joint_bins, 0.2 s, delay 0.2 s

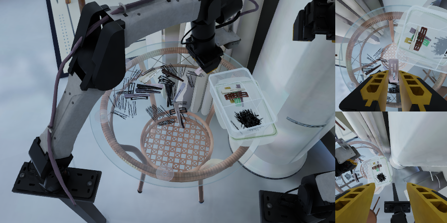R joints 16 78 99 -85 9 13, 275 -255 309, 46 -2 -89, 2 -100 3, 60. L joints -45 131 125 -72 1 8, 345 -40 117, 14 -14 -98, -80 -60 -3, 17. Camera -199 1 695, 54 7 -84, 12 -99 0

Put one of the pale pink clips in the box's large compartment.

128 128 128 128 128 128 163 119 132 126 146 126 115 38
